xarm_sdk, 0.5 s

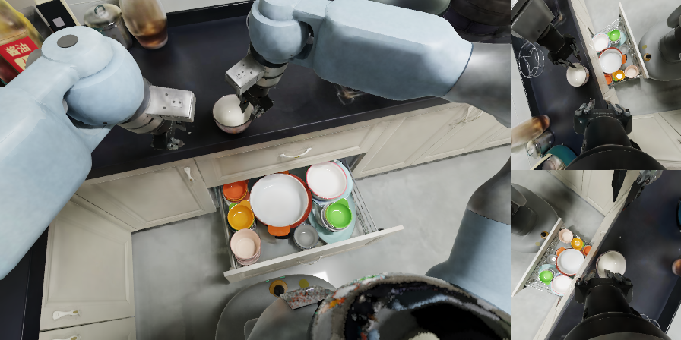R 539 8 836, 23 14 -96, 82 50 27, 27. L 473 170 890, 35 -13 -93, -87 32 -37, 31. Camera 117 89 1379, 43 -10 -90, -24 -97 0
right.set_servo_cartesian([539.0, 8.0, 835.8, 164.3, -0.2, 121.4])
right.set_gripper_position(222)
left.set_servo_cartesian([473.2, 170.0, 890.4, -158.2, -0.2, -110.3])
left.set_gripper_position(251)

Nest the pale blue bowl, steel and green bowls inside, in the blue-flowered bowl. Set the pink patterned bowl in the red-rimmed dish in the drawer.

right.set_servo_cartesian([542.3, 10.7, 810.8, 165.0, -0.1, 121.3])
right.set_gripper_position(0)
left.set_gripper_position(257)
